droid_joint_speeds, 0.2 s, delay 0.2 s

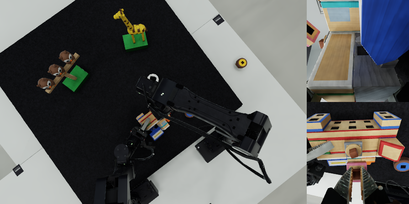R joints 29 108 89 -77 -16 23, 268 -74 149, -23 21 -95, 4 -97 -22, 12. L joints -27 116 19 81 38 105, 272 7 64, 38 -89 -24, -3 25 -97, 62. Camera 294 -49 833, 5 -3 -100, -57 -82 0

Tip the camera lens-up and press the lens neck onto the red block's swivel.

[0.07, -0.55, -0.64, 0.71, 0.12, -0.13, 1.00, 0.00, 0.00, 0.00, 0.00, 0.00, 0.00, 0.54]
